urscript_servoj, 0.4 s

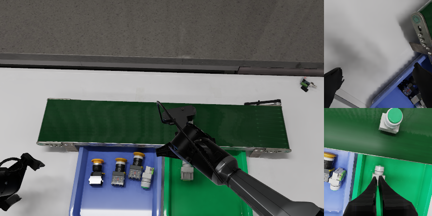R joints 44 97 -71 -16 60 41, 295 -80 145, 31 -5 -95, 17 -98 11, 0. L joints 33 76 -32 -28 46 -2, 216 334 93, 31 -19 -93, 75 -56 36, 99. Camera 17 -7 871, 48 -1 -88, 1 -100 2
servoj([0.7693, 1.6909, -1.2395, -0.2805, 1.0408, 0.7118]) # right
rq_move(255) # right
servoj([0.5839, 1.3288, -0.5585, -0.4950, 0.8039, -0.0357]) # left
rq_move(2) # left

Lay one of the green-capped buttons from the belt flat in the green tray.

servoj([0.8516, 1.7089, -1.2273, -0.2958, 1.0348, 0.2603]) # right
rq_move(0) # left
